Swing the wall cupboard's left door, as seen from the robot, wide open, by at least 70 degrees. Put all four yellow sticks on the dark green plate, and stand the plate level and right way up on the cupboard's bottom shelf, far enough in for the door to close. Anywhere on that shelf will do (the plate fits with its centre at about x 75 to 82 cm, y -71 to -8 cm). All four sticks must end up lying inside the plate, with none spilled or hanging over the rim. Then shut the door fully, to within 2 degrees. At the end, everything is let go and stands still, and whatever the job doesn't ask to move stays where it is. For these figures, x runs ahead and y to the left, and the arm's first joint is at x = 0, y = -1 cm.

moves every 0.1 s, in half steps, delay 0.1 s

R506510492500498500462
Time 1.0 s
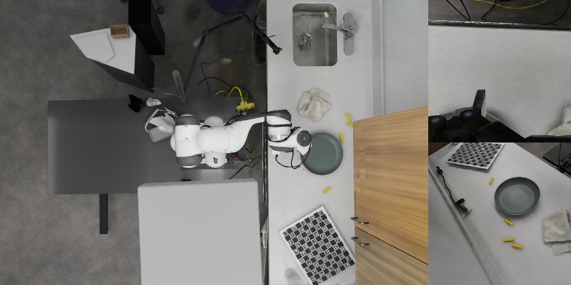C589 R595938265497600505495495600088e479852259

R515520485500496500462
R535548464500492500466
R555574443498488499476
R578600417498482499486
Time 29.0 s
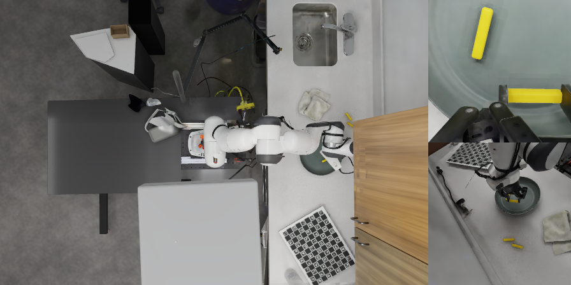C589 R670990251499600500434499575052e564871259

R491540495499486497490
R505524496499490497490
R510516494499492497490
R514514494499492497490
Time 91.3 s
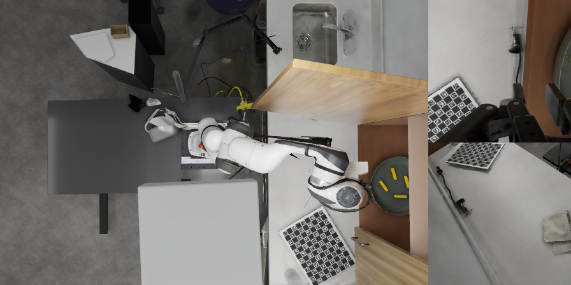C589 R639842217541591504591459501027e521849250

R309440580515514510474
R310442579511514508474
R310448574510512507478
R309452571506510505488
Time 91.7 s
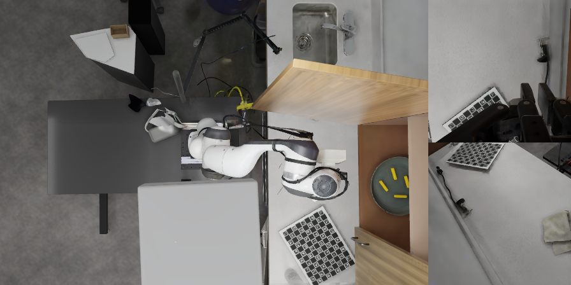C589 R614834228536593506593464496007e505848246

R309456567505508503500
R311460563503506499500
R312464562500504496500
R313468560497502492500
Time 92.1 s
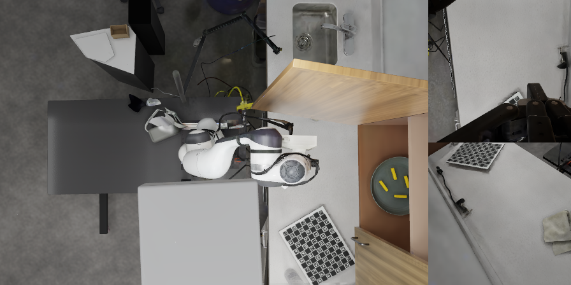C589 R586826240534594507594466496000e489851243

R314474565495500488500
R319480570491500486500
R328488582488498485500
R338494593483498484500
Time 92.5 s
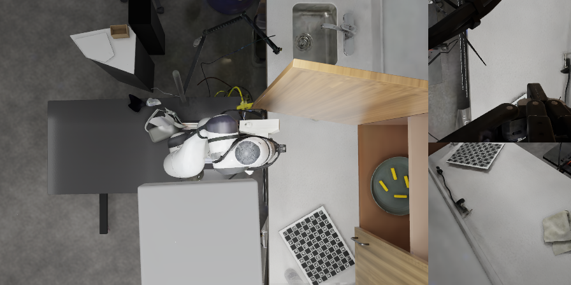C589 R557821253539592504592461502000e474856241

R362504613479500484500
R382512630474502484500
R420524648469508486500
R451532662466510487500
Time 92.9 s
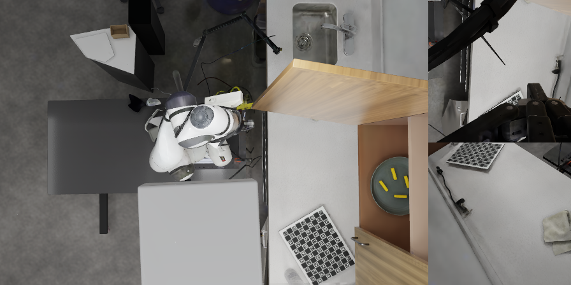C589 R532822276548588493587453514000e462862246

R500540663464518490500
R539544663464522490500
R595544647467526490500
R634544631472528490500
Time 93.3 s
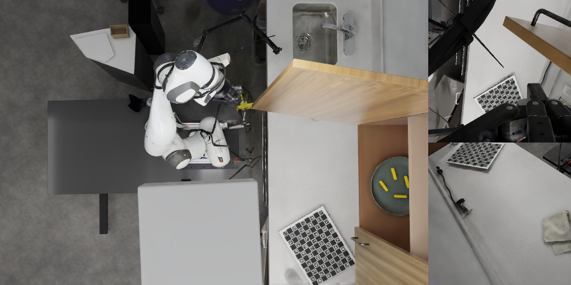C589 R529830300551582474586453518000e460862256

R670544594476532490500
R689542565481534490500
R701538522485536490500
R702536493485536490500
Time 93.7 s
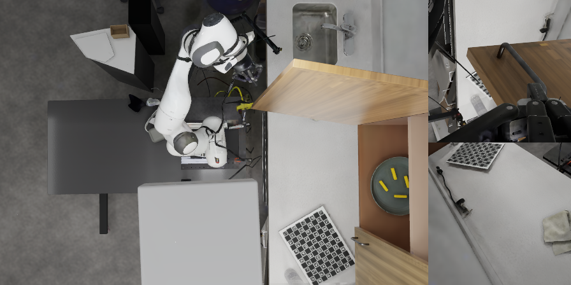C589 R555841315548572450586451512000e469857271

R685530457487534491500
R668524434486532493500
R629514426488526493500
R599506423489522494500
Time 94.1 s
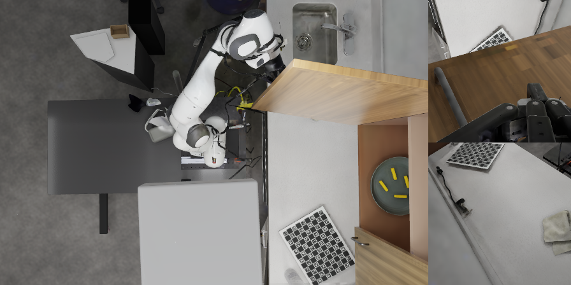C589 R578847309540566437587451505000e479854276

R565496441492516494500
R543490453497512492500
R525486470500506491500
R516482482505504491500
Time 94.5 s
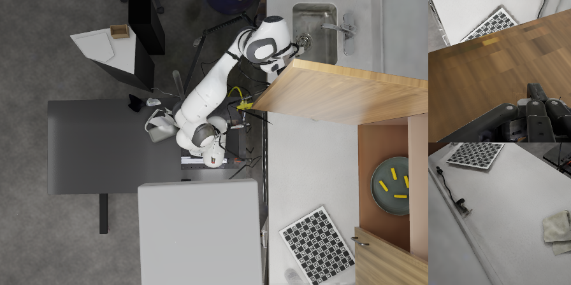C589 R588850300534562429588452501000e484852277

R513482489505502491500
R510482489505502491500
R509482491505502491500
R509482491505502491500
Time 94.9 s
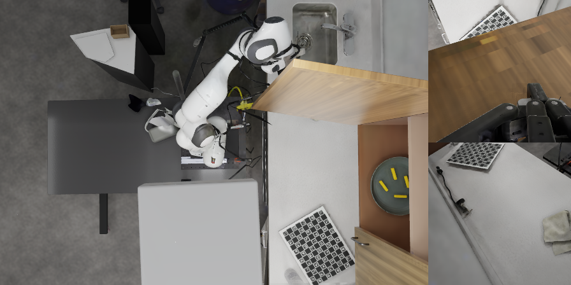C589 R588850300535561429587452501000e484852277

R509484491505502494500
R505488494
R504494497
R504496502
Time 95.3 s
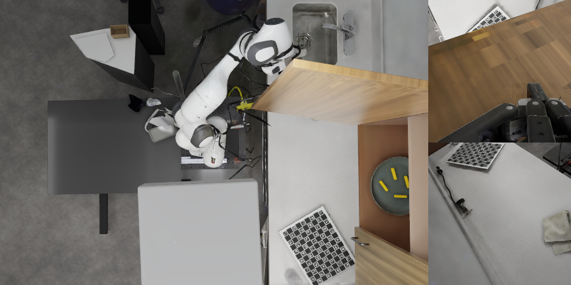C589 R589848298536561430586449499000e483852277

R502498505
R500498504
R500500504
hold
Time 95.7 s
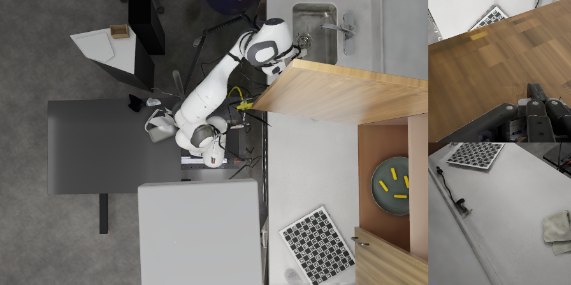C589 R589847298536562430586449499000e483852277

R501502503
R501504503
R501504503
R500504504
R500502504
R499502502
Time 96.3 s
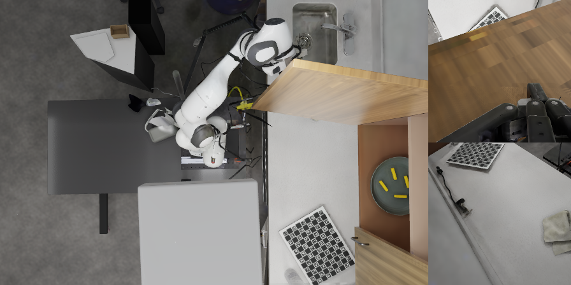C589 R590847298536562430586449499000e484852277

hold
R496502498
R496500498
R496500498
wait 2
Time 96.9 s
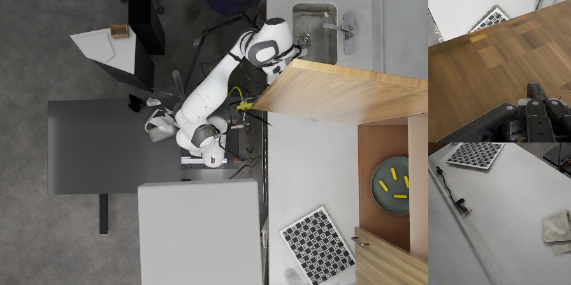C589 R590848299536562430586449499000e484852277

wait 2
R498500495
R498500487
R496500478499502497500
R493500467
R491502452500502496500
R488504442499502493500
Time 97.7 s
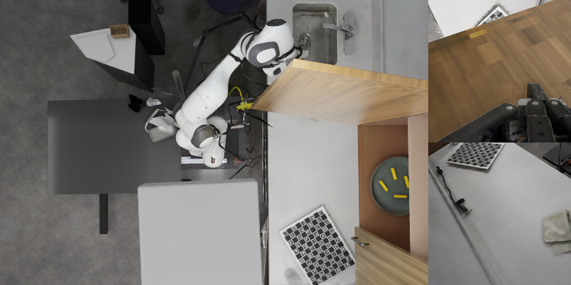C589 R590847296534563430586449497000e483852276

R491506423498500490500
R491506405497500489500
R497506376498500487500
R503506357497498485500
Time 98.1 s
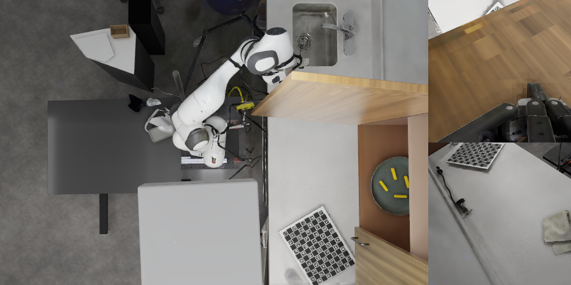C589 R589847286535563430583445493000e477854273

R516508341498498483500
R526508331496496482500
R540510329496494482500
R553514334496492482500
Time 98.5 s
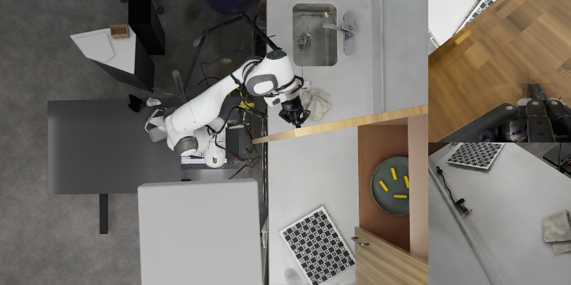C589 R592846266538562431579440490000e470856269

R569516347496488482500
R581516358496486482500
R595516374498484483500
R605516386500482482500
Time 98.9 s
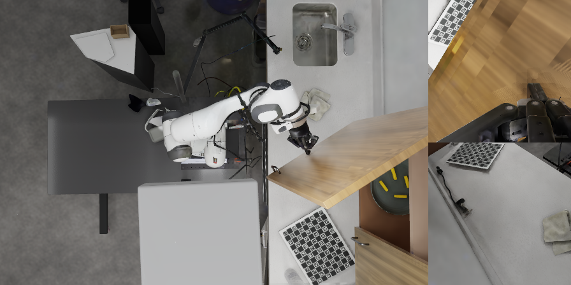C589 R602845243545559433573432490000e467858264

R620516400502482483500
R631516413501482485500
R638516430501482485500
R644516445503482486500
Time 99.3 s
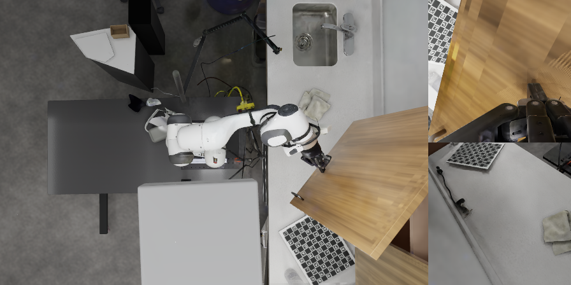C589 R618846226554555437566426491000e471855260

R639512462505482487500
R637506475505484487500
R625502489504486488500
R619502497504488488500
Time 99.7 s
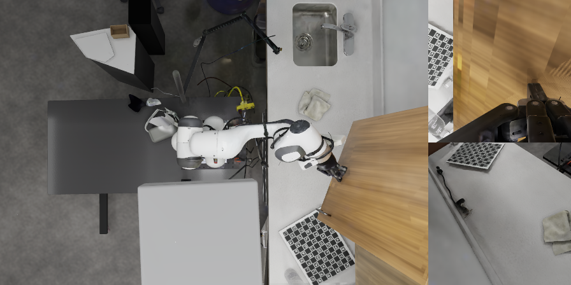C589 R635847217562554442562422493000e481851257

R605502506504490488500
R595502509503490490500
R578504514505492491500
R569504516504492493500
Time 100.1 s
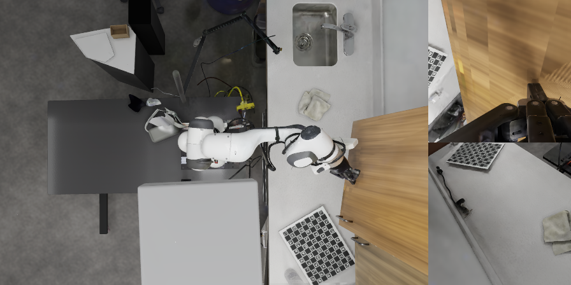C589 R649847215566551445558419493000e492849256

R552504518503492495500
R542506520503494495500
R531506518504494497500
R524508519504494497500
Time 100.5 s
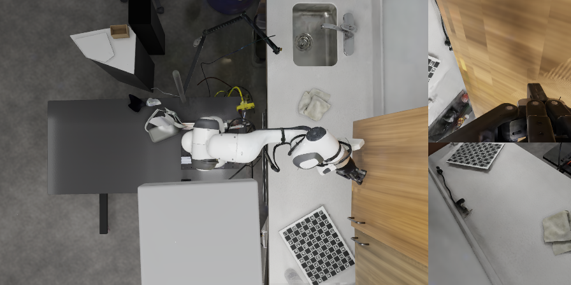C589 R654846215567551446557418493000e496848255

R519508519504494497500
R516510517501494498500
R515512519501494498500
R515512519501494498500
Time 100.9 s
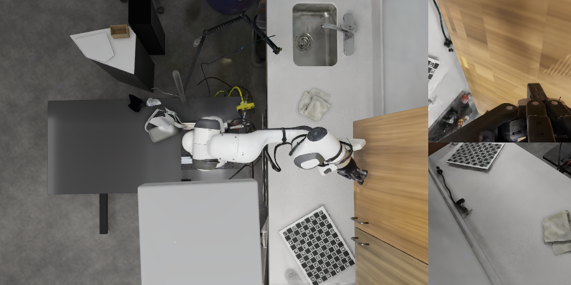C589 R655846215567551446556418493000e497848255

R512512515
R508510511
R503506504
R497504501
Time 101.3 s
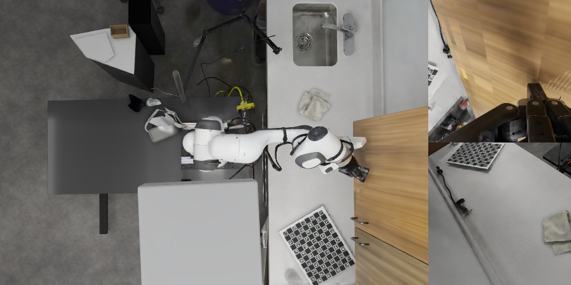C589 R657847217569551448556417493000e498848255

R496502500
R497502501
R490498506
R483492511
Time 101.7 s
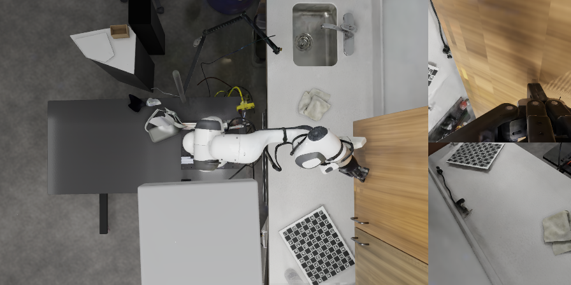C589 R657847217569551448556417494000e498848255

R461476527500500500540
R441460539500500500540
R428454543500500500540
R422456545501502503540
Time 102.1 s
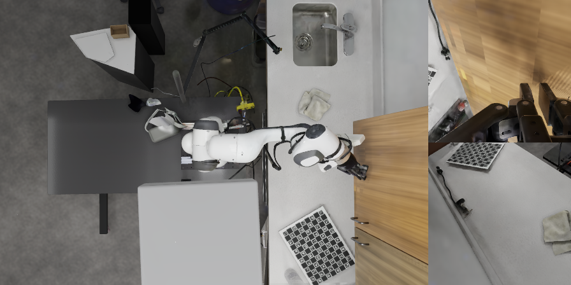C589 R655844221570550449555417494018e495848254

R432470534500502504537
R445482523500504504527
R462494512500502504518
R475502505500504504509
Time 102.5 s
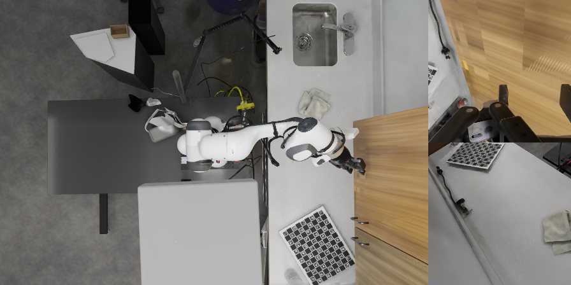C589 R647838226571549449554416494056e489849254

R481504501499504506500
R484504501499504506500
R485502503
R485502503
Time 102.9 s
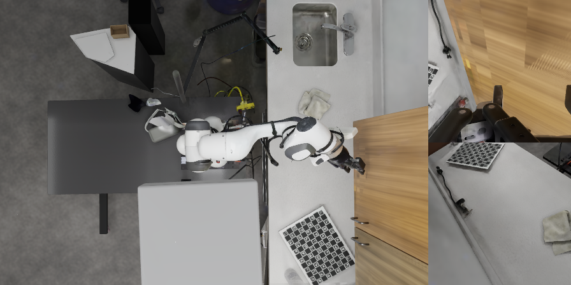C589 R646839226570550449555416494060e489849254

R487498502
R489496499
R493496496
R497496496
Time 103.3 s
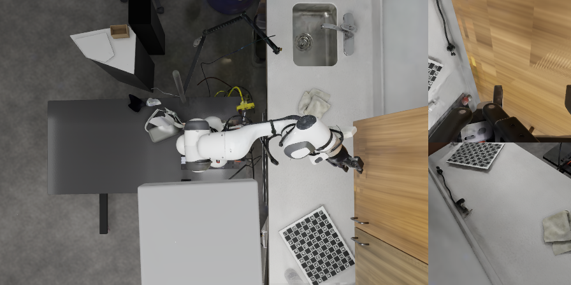C589 R645839227569551448556417494060e488849254

hold
hold
hold
hold
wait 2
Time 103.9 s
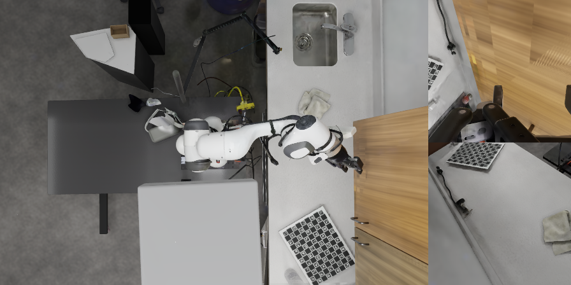C589 R644839226569551448556417494060e488849254

hold
R504500500
R504500500
R504500500
R504500500
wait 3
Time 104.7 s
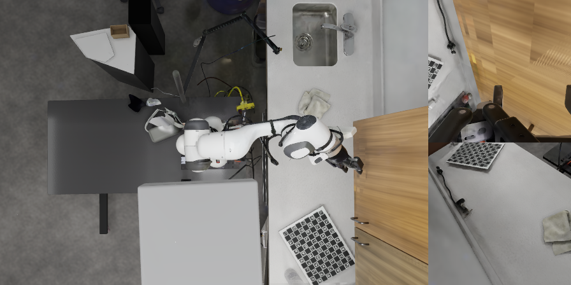C589 R644839226569551448556418494060e488849254

hold
hold
hold
hold
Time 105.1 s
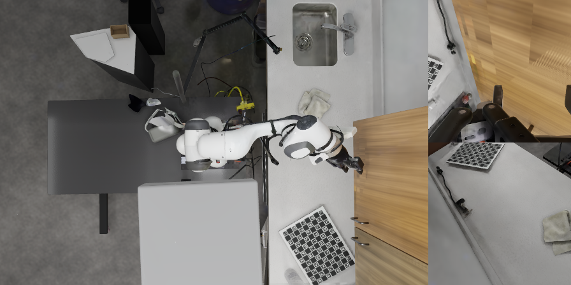C589 R644839226569551448556418494060e488849254

hold
hold
hold
hold
